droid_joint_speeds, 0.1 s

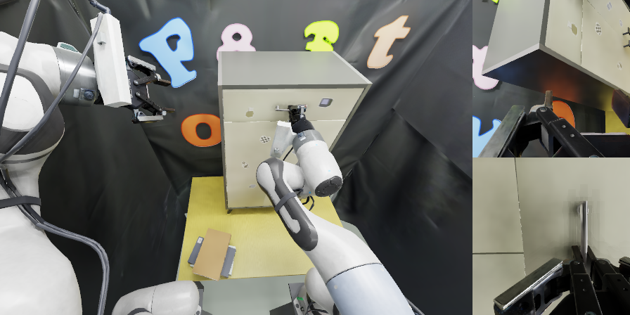R joints -18 -42 36 -137 49 193 65, 518 -173 948, 100 1 2, -2 0 100, 9. L joints 8 -35 4 -92 -43 97 -79, 387 217 1074, 62 -60 -51, -69 -10 -72, 66. Camera -55 67 1309, 68 -4 -73, -6 -100 1

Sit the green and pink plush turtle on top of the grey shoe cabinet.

[0.04, -0.51, -0.06, -0.27, 0.10, -0.28, 0.05, 1.00, 0.00, 0.00, 0.00, 0.00, 0.00, 0.00, 0.00, 0.25]
